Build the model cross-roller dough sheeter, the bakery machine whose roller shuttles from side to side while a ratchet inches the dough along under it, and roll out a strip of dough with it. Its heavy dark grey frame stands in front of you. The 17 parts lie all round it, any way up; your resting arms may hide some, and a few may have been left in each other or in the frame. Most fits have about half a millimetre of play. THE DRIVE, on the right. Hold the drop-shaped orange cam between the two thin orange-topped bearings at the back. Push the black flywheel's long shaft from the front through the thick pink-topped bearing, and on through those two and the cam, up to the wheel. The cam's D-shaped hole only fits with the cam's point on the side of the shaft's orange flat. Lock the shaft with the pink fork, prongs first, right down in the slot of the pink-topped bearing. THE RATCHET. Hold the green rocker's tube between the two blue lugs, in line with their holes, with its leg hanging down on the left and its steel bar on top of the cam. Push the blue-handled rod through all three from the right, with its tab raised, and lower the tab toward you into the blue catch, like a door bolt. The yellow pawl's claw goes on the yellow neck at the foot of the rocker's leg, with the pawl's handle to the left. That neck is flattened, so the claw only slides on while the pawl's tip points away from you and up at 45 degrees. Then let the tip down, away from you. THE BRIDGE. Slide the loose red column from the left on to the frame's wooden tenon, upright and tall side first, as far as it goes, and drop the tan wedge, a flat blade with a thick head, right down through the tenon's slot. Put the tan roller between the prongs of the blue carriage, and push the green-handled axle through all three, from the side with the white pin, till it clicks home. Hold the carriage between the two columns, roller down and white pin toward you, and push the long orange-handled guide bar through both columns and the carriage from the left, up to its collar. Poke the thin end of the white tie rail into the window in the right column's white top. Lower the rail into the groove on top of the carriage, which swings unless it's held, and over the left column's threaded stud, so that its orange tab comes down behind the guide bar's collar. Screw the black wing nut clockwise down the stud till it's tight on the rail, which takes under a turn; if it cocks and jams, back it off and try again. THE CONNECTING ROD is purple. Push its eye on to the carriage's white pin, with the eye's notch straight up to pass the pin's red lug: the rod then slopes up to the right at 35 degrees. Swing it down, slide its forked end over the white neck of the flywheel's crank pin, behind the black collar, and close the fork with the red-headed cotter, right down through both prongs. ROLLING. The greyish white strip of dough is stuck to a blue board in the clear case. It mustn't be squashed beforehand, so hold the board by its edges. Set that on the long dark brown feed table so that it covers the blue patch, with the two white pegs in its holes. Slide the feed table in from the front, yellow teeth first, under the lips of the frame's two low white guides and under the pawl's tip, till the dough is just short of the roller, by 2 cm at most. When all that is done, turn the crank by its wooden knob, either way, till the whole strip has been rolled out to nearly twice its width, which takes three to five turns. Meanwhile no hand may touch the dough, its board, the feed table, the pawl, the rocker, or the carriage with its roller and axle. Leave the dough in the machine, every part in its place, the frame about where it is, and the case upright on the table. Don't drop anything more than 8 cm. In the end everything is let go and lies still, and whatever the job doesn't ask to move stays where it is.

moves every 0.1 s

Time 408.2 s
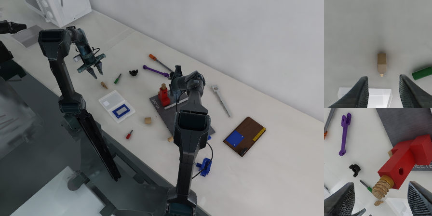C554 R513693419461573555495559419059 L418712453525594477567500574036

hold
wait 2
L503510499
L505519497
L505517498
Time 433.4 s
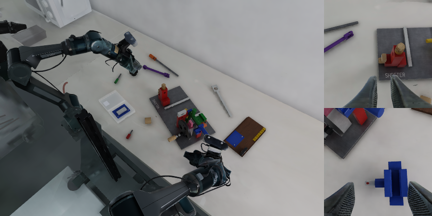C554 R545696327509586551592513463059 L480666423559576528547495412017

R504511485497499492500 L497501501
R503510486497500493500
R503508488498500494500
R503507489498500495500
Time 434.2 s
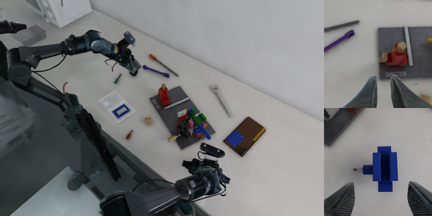C554 R545700321515587548593504463059 L479666423558576528547496412017

R503503495499500497500
R502502497
R501502497
R501502498
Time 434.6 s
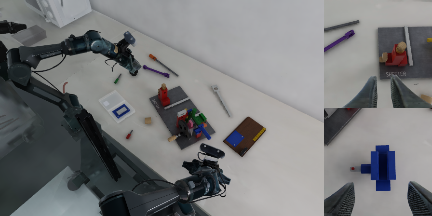C554 R546700321516586548593503463059 L479666423558576528547496412017

R501502498
R501502498
R501501498
hold
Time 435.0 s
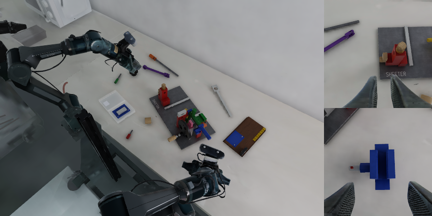C554 R546701320517586547593502463059 L479666423558576528547496412017

hold
hold
hold
R503509505
R505517510
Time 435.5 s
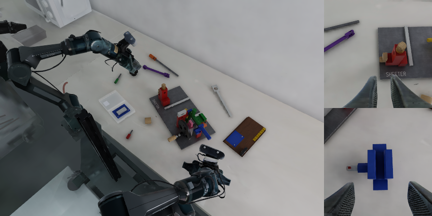C554 R547702320519586547593500462059 L479666423558576528547496412017

R505514510
R504514511500500500500
R502514511
R502515510
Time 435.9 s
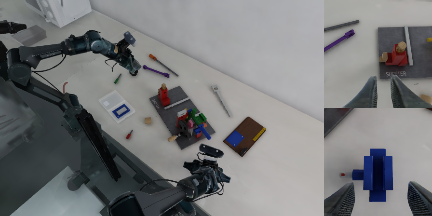C554 R548706323520586547593498464059 L479666423558576528547496412017

R502514509
R501512508
R500510507
R500510506
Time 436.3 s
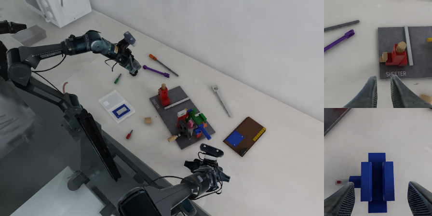C554 R549710325521586547593498463059 L479666423558576528547496412017

R499507505
R499507505
R499508505
R498508504
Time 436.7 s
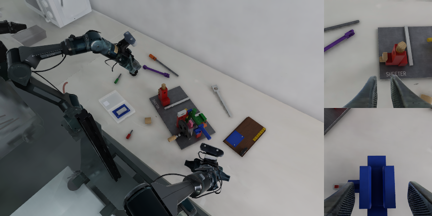C554 R550711327521586547593498463059 L479666423558576528547496412017

R498506503
R497504502
R497503502
R497503501
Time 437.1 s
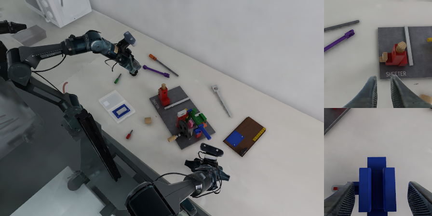C554 R550712327521586547593498463059 L479666423558576528547496412017

R497503501
R498502501
R498501501
hold
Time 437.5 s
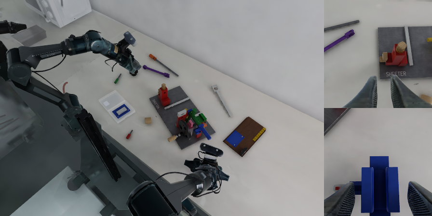C554 R550713327519586547593500463059 L479666423558576528547496412017

hold
hold
hold
R500500500500501500460
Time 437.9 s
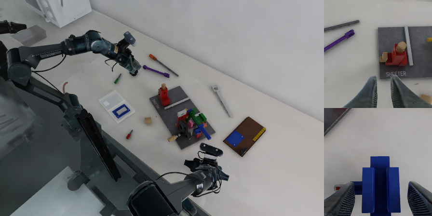C554 R549713327519586547593500463052 L479666423558576528547496412017

R500500500500501500460
R501500500500500500460
R501500499500500499467
R501500499500499499467
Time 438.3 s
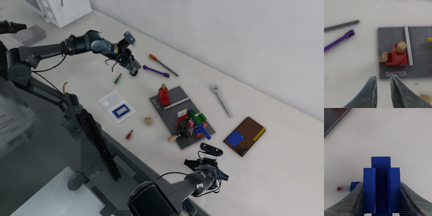C554 R549713327519586547593500462034 L479666423558576528547496412017

R500500499500499499467
hold
hold
hold
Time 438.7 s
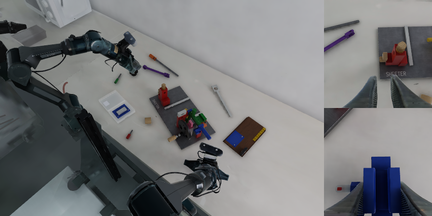C554 R549712328519586547593500463034 L479666423558576528547496412017

hold
R500491499 L502512492499501497538
R500480499 L505524483498503495538
R499481499 L505521485498503495524
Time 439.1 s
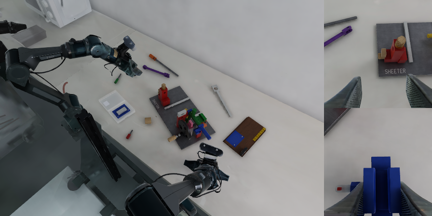C554 R549711326518587546593500463034 L478671421559576527546495411052

R507476507502503499490 L507521482499504494505
R514472513505505496490 L506523478499505493500
R520466518507507495490 L506529474499506493500
R514473515506505496490 L505520481499504494500
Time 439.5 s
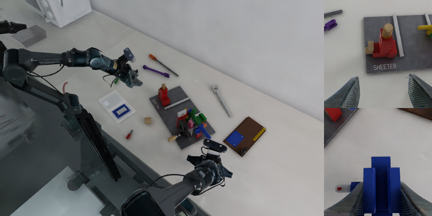C554 R552705329523585547591499458034 L479681414563574522542492409055

R516472519508506495490 L504519482501505494500
R518469523510508494490 L503522479502507494500
R525463529513510492490 L501529474502508494500
R521469523511508493490 L502520481501506496500
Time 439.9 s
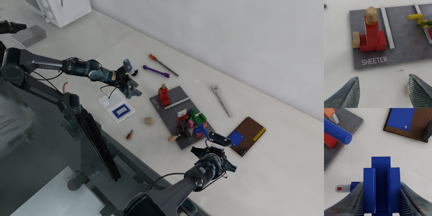C554 R557698334531580552587498451034 L478690408568571519534492406055

R518471525512508495490 L501519482502507496500
R516471529513507496490 L501522479502508496500
R517466534516509496490 L499531474503510497500
R514472527513506496490 L500523482502507498500
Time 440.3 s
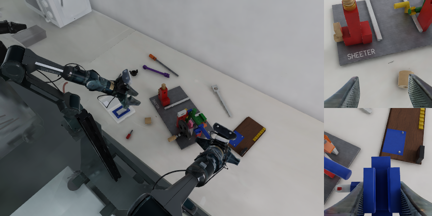C554 R562691341538573557583501444034 L477698401571569514525493404055

R511473528514506498490 L501523482502507499500
R508472532515505498490 L502526479501509500500
R508468539518506499490 L501533474502511501500
R507472530514505499490 L502523481501508500500
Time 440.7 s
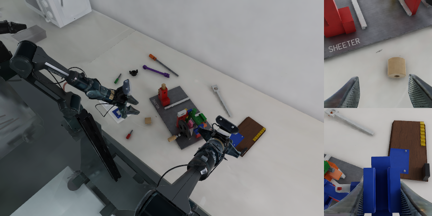C554 R564687349542565563579509439034 L476707394571570509516496401055

R503472533516503500490 L504521484501507500500
R498472538518503502490 L506523485501506502500
R497472540519502503490 L506525484501506503500
R493471543520502505490 L505516489500504501500
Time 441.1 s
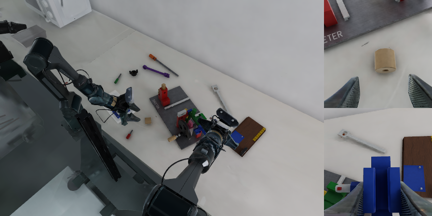C554 R563682359542557571577519439034 L477714390570572505509497400055

R489472545521501507490 L503507495
R488474542519500507490 L501502497
R485476542519499509490 L500502498
R480478543519497510490 L500502498
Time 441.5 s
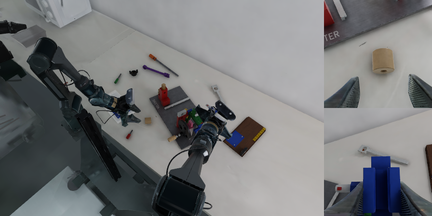C554 R559679371538549579573536442034 L478715389570571504509497400055

R479480540518496510490 L500502498
R475481540517494511490 L501501498
R472481541517493512490
R473482537515493511490
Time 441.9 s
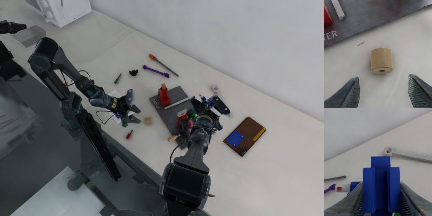C554 R552678381529542586569553451034 L478715389570571504508497400055

R470483536515492512490
R467484536515492513490
R470485532513492512490
R468484532513491513490
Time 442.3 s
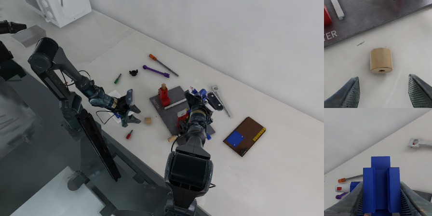C554 R544678390518536592564567462034 L478715389570571504508497400055

R464484533513489515490
R469485528511491513490
R465484527511489515490
R462484528511488517490
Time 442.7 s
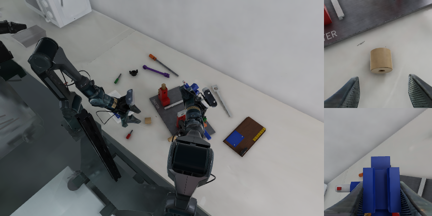C554 R535678398505530595555579472034 L478715389570571504508497400055

R468485523510490513490
R465484522510488514490
R462484522510487516490
R456483523509484520490
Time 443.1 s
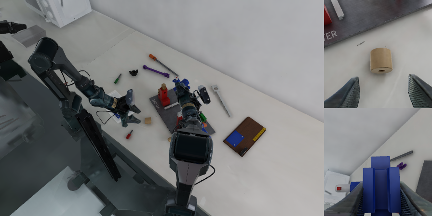C554 R526678404490523597543589483034 L478715389570571504508497400055

R454482522509483521490
R454481519508482521490
R457481515507483520490
R467483510506486515490
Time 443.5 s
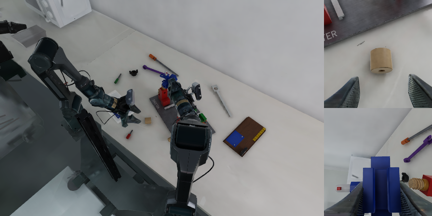C554 R514677410471515595524597492034 L478715389570571504508497400055

R472483508505488513490
R474484506505488512490
R475484506505489511490
R477484505504490510490
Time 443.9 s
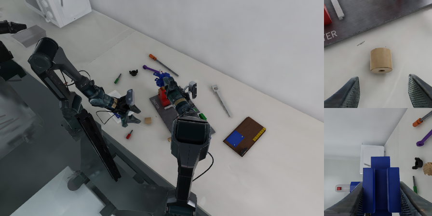C554 R508676411461509591513599496034 L478715389570571504508497400055

R483484504504493506490
R485485503504493506490
R485486502504493506490
R483486502503492507490
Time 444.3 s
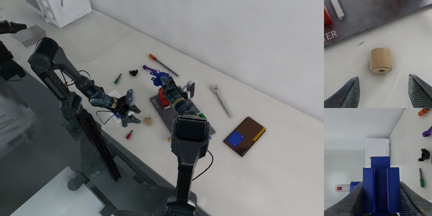C554 R505676411455506589507600496034 L478715389570571504508497400055

R483485502503492507490
R483485503503492507490
R487485502504494505490
R489486502504496503490
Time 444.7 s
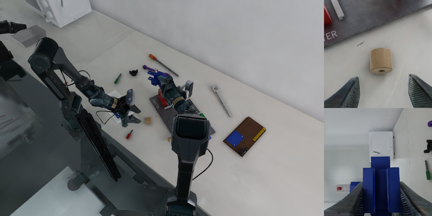C554 R503675412451504587502600496034 L478715389570571504508497400055

R491487501504497502490
R492487502503498501490
R493487502503498501490
R493487502503498501490
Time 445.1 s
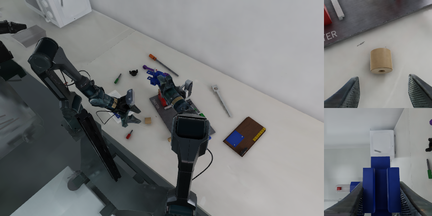C554 R502675412450503587501600497034 L478715389570571504508497400055

R495489501503498501490
R497492500
R498494500
R499496500
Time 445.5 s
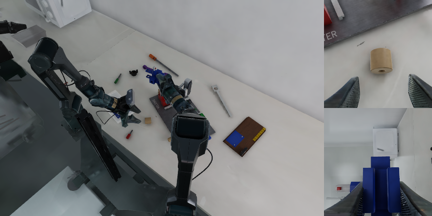C554 R501673412449501586500600499034 L478715389570571504508497400055

R499497500
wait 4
L506508501
L513515501500499500500
L513511501
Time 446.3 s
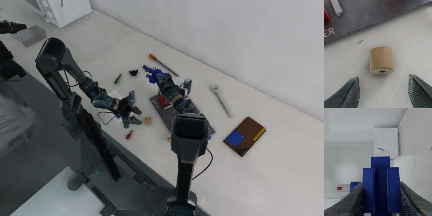C554 R500672412449501586500600499034 L480718389569572504509497400055

L514509501
L513510501
L513510501
L512508500
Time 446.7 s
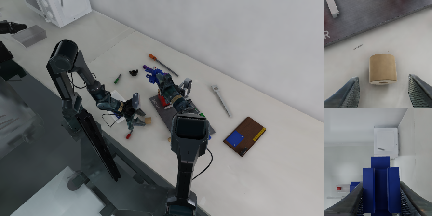C554 R500672412449501586500600499034 L484722389569572504509497400055

L510506501
L508506501
L508505501
L506503501
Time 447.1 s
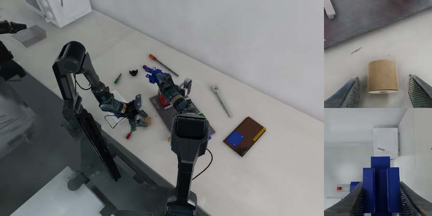C554 R500672412449501586500600499034 L486724389569572504509497400055

L505503501
L506504501
L505503501
L504501501
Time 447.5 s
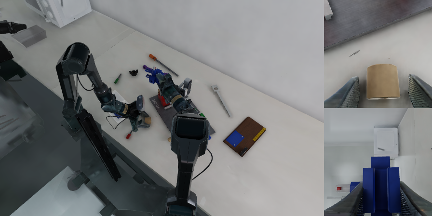C554 R500672412449501586500600499034 L488726389569572505509497400055

L502500501
hold
hold
hold
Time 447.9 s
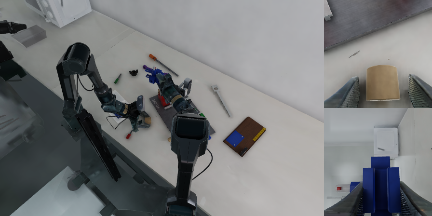C554 R500672412449501586500600499034 L488726389570572504509497400055

hold
hold
hold
hold
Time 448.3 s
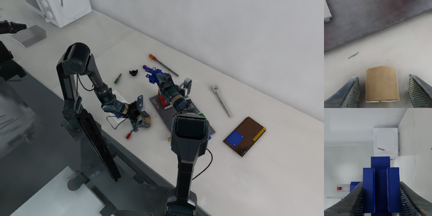C554 R500672412449501586500600499034 L488726389570571504509497400055

L499500500499499500460
L499500500499499500460
L499500500500500500460
L499500500500500500469
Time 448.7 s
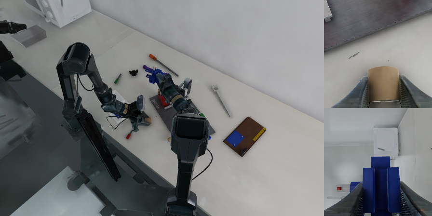C554 R500672412449501586500600499034 L488726389570571504509496401032

L499500500500500500469
L499500500500500500469
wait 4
R501500500 L500489500
R502500499500501500490 L500478500
L499471501496496502490
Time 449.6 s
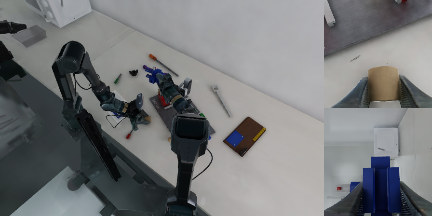C554 R500672412449501586500600499034 L488722389571571504510496401032

L500470503492492503490
L500472505487487505490
R501502500 L499474506484483505490
R501502500 L497477508483481505490
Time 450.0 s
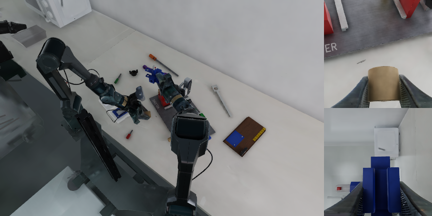C554 R500672412449500586500600500034 L488713391567574504524484404032

R501502500 L495478509483481505490
R501502500 L494478511483480505490
L494478511484480505490
L493479512484480504490
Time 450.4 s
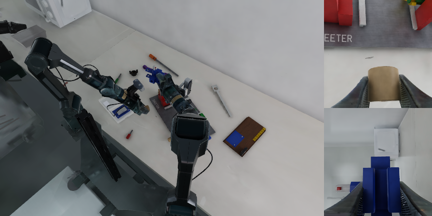C554 R501672412449501586500600500034 L486707394562578506545471416032

L492480512483479504490
L491481512483479503490
L491481511483479503490
L490482511484479503490
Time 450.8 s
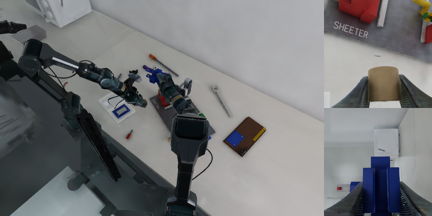C554 R501672412449501586500600500034 L483702399557582506564460435032

L490482510484479503490
L490483510483479503490
L490484509483479503490
L490484508483479502490
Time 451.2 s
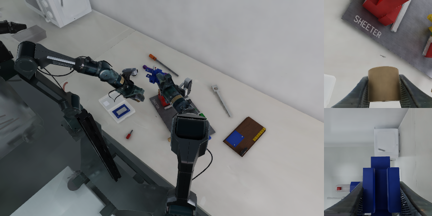C554 R501672412449501586500600500034 L479698403553585506579454460032

L490484507483479502490
L490485506483480501490
L491485505482480501490
L492485504482480500490
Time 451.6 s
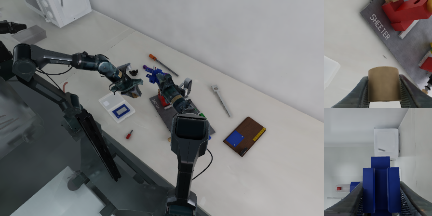C554 R501672412449501586500600500034 L476694406550587503586451488032

L493485503482481500490
L493485503482481500490
L494485502481481500490
L495485502481481499490
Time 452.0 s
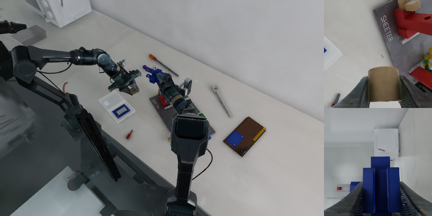C554 R501672412449501586500600500034 L473691408549587499586452517032

L497485501481481498490
L498485501481482498490
L499484501481482497490
L500484501480483497490
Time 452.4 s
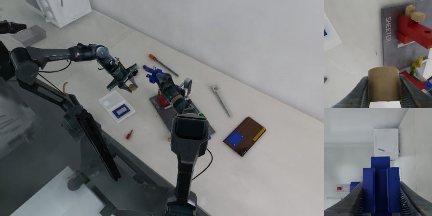C554 R501672412449501586500600500034 L472688410551586494578456545032

L501484501480483496490
L502484502480483496490
L503485502480483496490
L504485504480484495490
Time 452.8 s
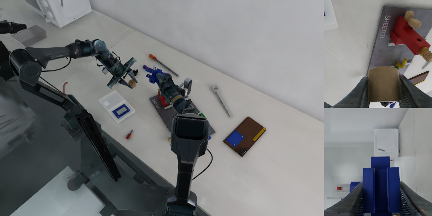C554 R501672412449501586501600499034 L472684413557582490564464568032

L505485504479484495490
L506484505479484494490
L507484506479484493490
L508483508479484493490
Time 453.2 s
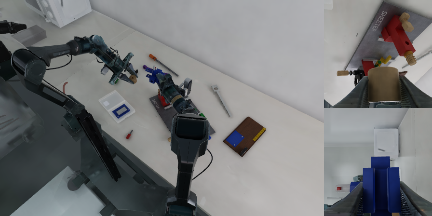C554 R501672412449501586501600499034 L473681417564576487546476585032

L508483509479484492490
L508482509480485492490
L509482510480485491490
L510482511480485490490
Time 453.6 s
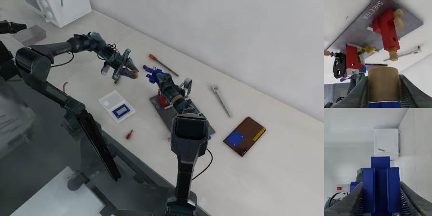C554 R501672412449501586501600499034 L475677422572568487526491596032

L511482512480485490490
L514483507483488491490
L517485501487492493490
L514488498491496494490
